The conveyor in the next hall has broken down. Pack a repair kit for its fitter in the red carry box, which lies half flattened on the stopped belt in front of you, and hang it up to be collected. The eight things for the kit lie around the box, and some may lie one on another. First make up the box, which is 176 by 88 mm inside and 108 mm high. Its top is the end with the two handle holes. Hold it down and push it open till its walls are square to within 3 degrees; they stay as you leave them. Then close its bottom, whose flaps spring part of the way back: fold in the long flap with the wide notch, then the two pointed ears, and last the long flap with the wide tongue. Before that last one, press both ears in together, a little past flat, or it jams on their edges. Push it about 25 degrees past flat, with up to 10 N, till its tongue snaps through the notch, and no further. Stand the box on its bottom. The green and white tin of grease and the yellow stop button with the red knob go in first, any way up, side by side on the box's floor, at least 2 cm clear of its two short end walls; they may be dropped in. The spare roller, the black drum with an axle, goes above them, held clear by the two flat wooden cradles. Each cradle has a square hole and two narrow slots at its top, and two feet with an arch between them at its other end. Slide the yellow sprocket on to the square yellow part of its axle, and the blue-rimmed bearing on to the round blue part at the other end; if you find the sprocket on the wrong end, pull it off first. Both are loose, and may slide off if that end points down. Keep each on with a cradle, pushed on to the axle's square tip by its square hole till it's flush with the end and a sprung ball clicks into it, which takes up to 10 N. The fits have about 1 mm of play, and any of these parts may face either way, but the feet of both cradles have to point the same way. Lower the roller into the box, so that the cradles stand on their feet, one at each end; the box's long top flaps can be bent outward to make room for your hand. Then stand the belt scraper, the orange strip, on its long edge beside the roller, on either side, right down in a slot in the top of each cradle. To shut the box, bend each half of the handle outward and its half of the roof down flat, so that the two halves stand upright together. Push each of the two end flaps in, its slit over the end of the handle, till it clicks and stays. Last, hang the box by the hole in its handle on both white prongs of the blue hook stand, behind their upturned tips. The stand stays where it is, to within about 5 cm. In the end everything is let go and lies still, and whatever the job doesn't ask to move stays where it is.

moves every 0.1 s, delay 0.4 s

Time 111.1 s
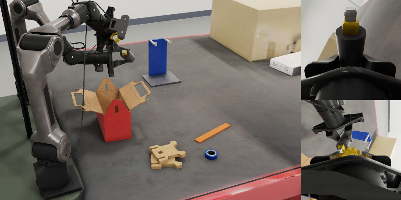C528 R469601558529561574519421558047 L480627581595508530510583446038

L504491489504505498490
L504491489504505498490
L504492490504505498490
L503493492503504499490
L501496495
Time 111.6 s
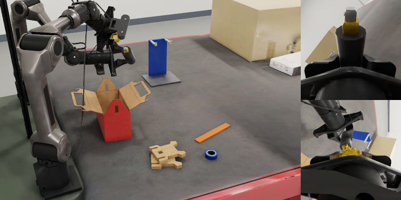C528 R469601558529561574519421558047 L481627582594509533515575436038

L500498498
hold
hold
hold
hold
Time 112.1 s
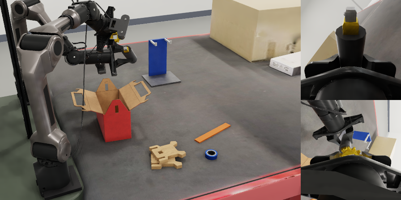C528 R469601558528561574519420557047 L482626580595507530514577438038

hold
hold
R499491500
R499481499
R506493496501497498500
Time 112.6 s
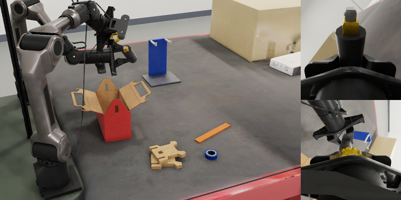C528 R469601558528561574520421558047 L482625580595506529514577438038

R512510493501494495500
R518528497499494495500
R519535502498496495500
R514529513499497497500
R509525521
